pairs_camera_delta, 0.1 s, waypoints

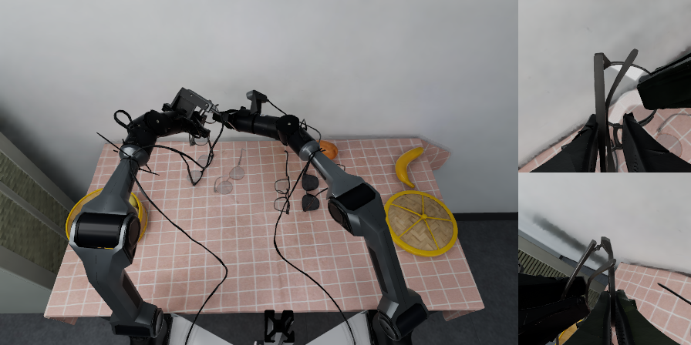R -117 -162 904, -88 -23 42, 44 -3 90, 4. L -168 -157 892, 35 -26 90, 82 54 -16, 17. Camera 923, -1 -56 -83

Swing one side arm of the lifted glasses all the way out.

R: position x=+2 y=-3 z=+3 rotation rx=+10.6 ry=+4.5 rz=-4.0 grip=-4 | L: position x=+20 y=+6 z=-13 rotation rx=-2.0 ry=-0.8 rz=+0.8 grip=-1
